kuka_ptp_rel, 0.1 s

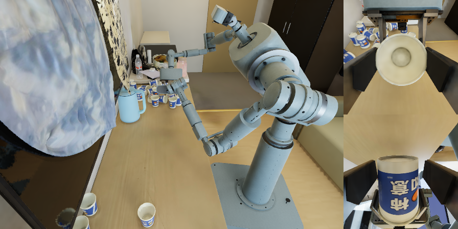R joints -2 32 40 -93 113 75 102, 437 -279 202, -10 73 -67, -99 -14 0, 72. L joints -150 -115 142 -92 -23 64 27, 434 -244 242, 13 -87 -48, -99 -14 -1, 68. Camera 265 859 813, 12 -82 -57, -99 -14 0

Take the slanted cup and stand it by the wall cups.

R: PTP_REL {A1 0.62, A2 -1.26, A3 0.59, A4 0.00, A5 1.23, A6 1.42, A7 -0.30}
R: GRIP(71.9)
L: GRIP(65.9)
